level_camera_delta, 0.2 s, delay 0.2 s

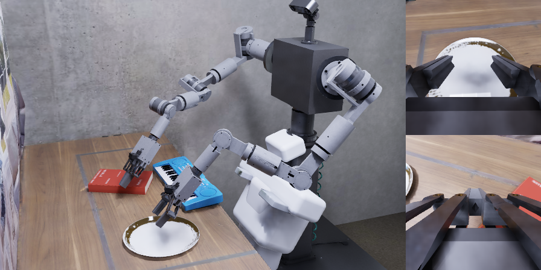R -312 806 1651, -52 73 -45, -65 0 76, 0. L -153 795 1360, -63 76 -14, -22 0 98, 67. Camera 878, 0 34 94, 100 0 0

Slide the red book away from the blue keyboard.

R501534504500500500500 L456513492500501497501
